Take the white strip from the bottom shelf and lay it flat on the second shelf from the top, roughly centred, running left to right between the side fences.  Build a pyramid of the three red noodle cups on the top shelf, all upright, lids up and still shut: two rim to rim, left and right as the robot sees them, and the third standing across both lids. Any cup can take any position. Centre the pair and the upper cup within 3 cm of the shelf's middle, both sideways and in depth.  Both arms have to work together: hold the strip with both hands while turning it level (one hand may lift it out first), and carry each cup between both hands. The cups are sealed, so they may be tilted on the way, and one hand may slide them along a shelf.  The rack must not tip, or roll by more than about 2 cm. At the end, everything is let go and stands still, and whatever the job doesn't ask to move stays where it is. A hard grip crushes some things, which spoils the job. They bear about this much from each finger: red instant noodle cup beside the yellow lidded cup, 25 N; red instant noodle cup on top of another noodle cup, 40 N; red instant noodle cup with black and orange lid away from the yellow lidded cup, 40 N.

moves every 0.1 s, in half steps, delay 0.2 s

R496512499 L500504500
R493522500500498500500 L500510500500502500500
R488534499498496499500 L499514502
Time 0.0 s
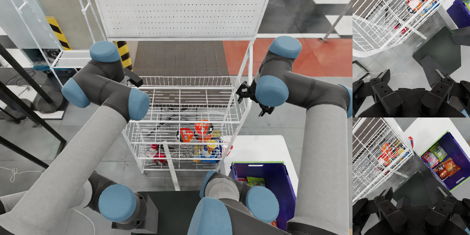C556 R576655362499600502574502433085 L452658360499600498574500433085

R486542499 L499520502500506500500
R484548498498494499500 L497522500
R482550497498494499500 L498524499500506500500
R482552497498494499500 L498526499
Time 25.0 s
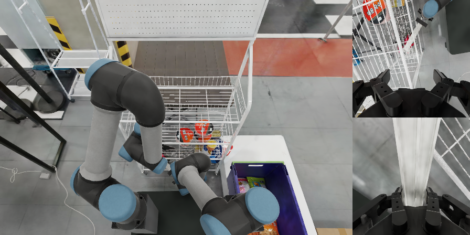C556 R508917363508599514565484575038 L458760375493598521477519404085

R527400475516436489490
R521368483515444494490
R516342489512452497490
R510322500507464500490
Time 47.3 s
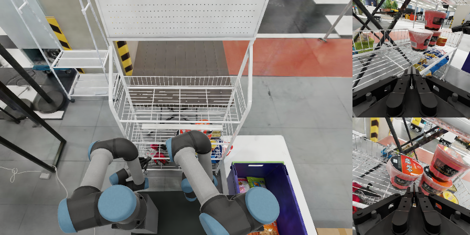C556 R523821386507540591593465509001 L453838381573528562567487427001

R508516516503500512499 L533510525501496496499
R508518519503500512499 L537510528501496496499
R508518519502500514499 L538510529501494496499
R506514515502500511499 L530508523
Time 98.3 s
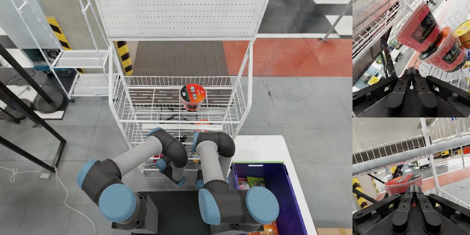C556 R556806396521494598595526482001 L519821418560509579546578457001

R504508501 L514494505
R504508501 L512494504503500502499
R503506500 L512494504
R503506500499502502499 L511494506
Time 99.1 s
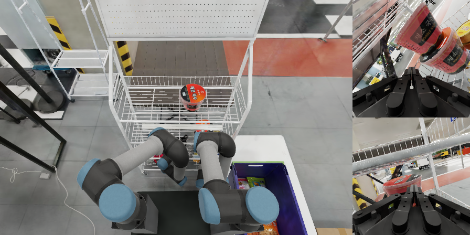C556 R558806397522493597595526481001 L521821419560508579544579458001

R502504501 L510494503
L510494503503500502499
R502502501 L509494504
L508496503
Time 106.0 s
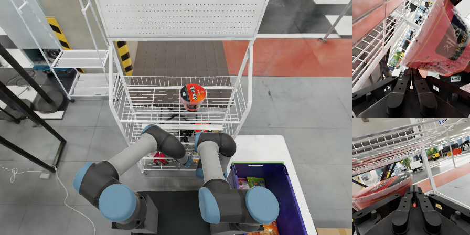C556 R565811413530492595591531474001 L536810437574501567531588464001

R467486490499486494499 L468502460496490495499
R466486489499486494499 L468502460496490495499
R466486489499486494499 L468502460496490495499
R464486488499486494499 L468502460498490493499
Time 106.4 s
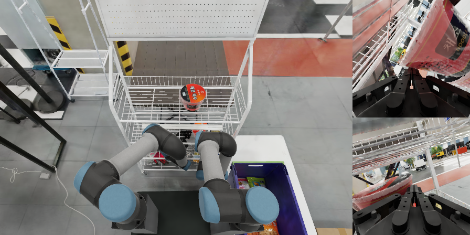C556 R562810411526493596593530478001 L532810434571501570534587465001

R469488491499488494499 L474502465498492496499
R466488492499488494499 L473504467498494493499
R465486493498488493499 L471504468498494493499
R462486494499488492499 L467506467496492492499
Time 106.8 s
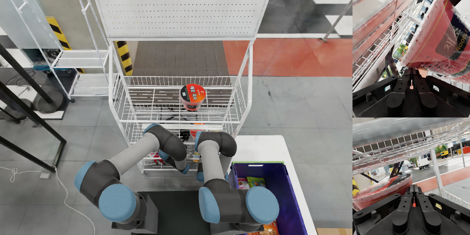C556 R559809409521493598594527482001 L528810430568500573537586466001

R458484493497488490499 L464508465496492492499
R458484493497486490499 L462510464494492491499
R455484493497486490499 L461512462494492491499
R455484493497486490499 L459512461496492489499
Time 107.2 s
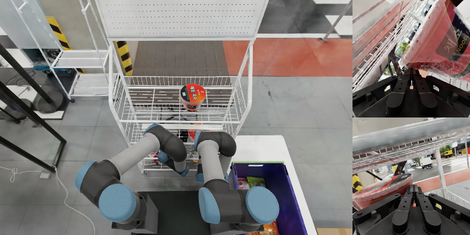C556 R555808407516494598596523486001 L523810427565498576542584467001

R461486495499488492499 L465512466496492492499
R460488497497488490499 L466514469494494491499
R458490498496490489499 L465518470494494491499
R456492499496490489499 L463522472493494490499
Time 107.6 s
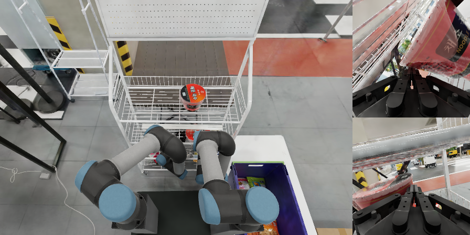C556 R551807406512495599598520490001 L519811424561496579547582467001

R453494499494490488499 L462524471493494490499
R450496500494488488499 L459526471491494488499
R450496500494488488499 L459526471493494487499
R449496501494488488499 L459526471493494487499
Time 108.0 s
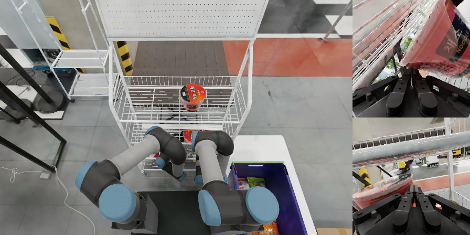C556 R547807405509496600598515492001 L515812422559496581551579467001

R456496502496490489499 L467522475493494490499
R455498503496490489499 L467524477493496490499
R456502504493492490499 L469526479493496490499
R455504503493492490499 L469530479493496490499
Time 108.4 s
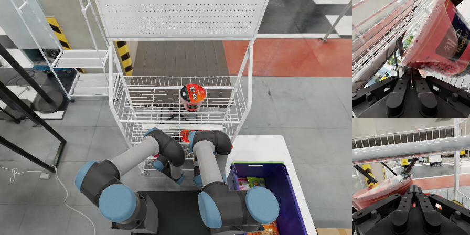C556 R542807404505499600599510495001 L510815420556495583556576467001

R452508504491492488499 L466532479491496488499
R452508504491492488499 L466534479491496488499
R451510505491492488499 L466534479491498488499
R449510504491492488499 L466534479491498488499
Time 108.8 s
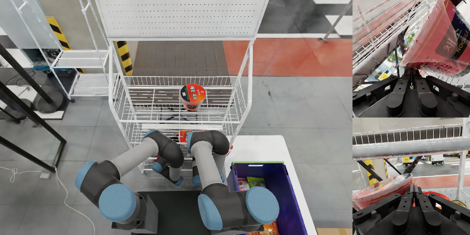C556 R538809404502502600600505498001 L505818418553496585561571466001

R456508504493492490499 L472528481493498490499
R455508503492492491499 L472528481493498490499
R455508503492492491499 L470528480492498491499
R453510502492494491499 L467528480492498491499
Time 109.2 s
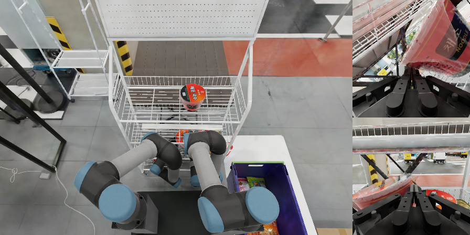C556 R534810403501505600600501499001 L501821417551496586564568465001

R450510502492494491499 L466530479490498490499
R449510501490494490499 L466530479490500490499
R449510501490494490499 L466530479490500490499
R447510500490494490499 L466530479490500490499
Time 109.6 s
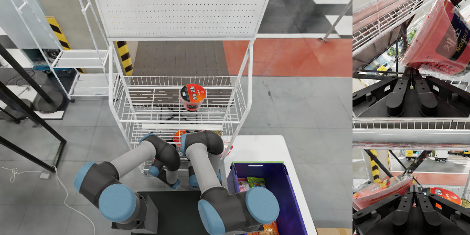C556 R529812403499509600600497501001 L497825415549498587567564463001

R454508500490494493499 L472526481492500491499
R453508499490494493499 L470524480492500491499
R453508499490496493499 L469524479490500493499
R450508497489496494499 L467524477490500493499
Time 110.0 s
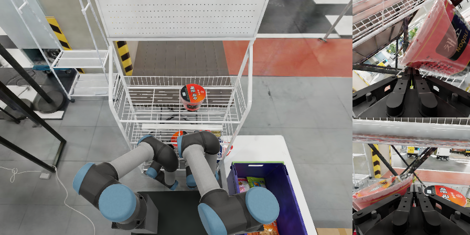C556 R524813402498513599600493503001 L492828414548499588571559462001

R448508496489496494499 L465524476488502493499
R445508496488496493499 L464524475488502493499
R444508495488496493499 L463524472488502493499
R444506495488496493499 L463524472488502493499
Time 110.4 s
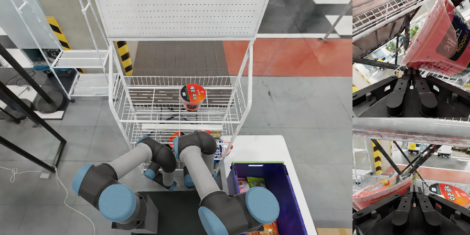C556 R519815401498518598599490504001 L488831412547501588573556460001

R451504495489496494499 L469520474489502494499
R452504494491496496499 L469518474489502494499
R450502492490498497499 L468516473489502494499
R447502490490498497499 L465514470488502496499
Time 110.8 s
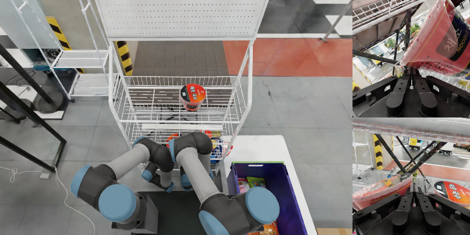C556 R515816401498522598599488505001 L484833410547504588574552458001

R446502489488498496499 L463514469488502496499
R444502488488498496499 L461514468488502496499
R444502488488498496499 L461512468488504496499
R444502488488498496499 L460510470489504494499
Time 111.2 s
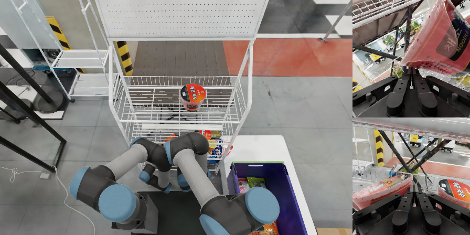C556 R509817399498527596599486506001 L479835407547508588575548455001

R452500491490498497499 L468508473491504496499
R453500489490498500499 L468506473491502496499
R451498488490500500499 L468504473490502497499
R450498487488500499499 L466504472490502497499
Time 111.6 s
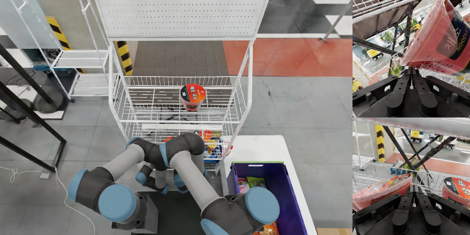C556 R505817397498531595599485507001 L474836404548511587576545453001

R448498486488500499499 L463502472490502497499
R447496484488500499499 L463502472490504497499
R447496484488498499499 L462502471490504497499
R448496483488498499499 L462502471490504497499
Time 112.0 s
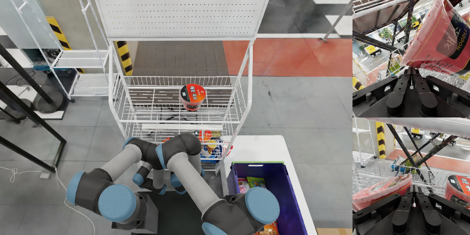C556 R500818395499535594599485507001 L470837401548514587576542451001

R453496486490498500499 L468500476490502497499
R454496485490500500499 L469500474490502497499
R454496485490500500499 L469500474490502497499
R452496484488500499499 L466500472490502497499
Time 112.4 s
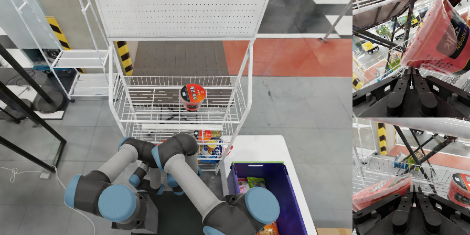C556 R495818393499539592598484507001 L465838398549518586576540449001

R449496481488500499499 L465498470490504497499
R449496481488500499499 L463498469490504497499
R447494480488500499499 L463498469488504499499
R447494480488500499499 L463498469488504499499
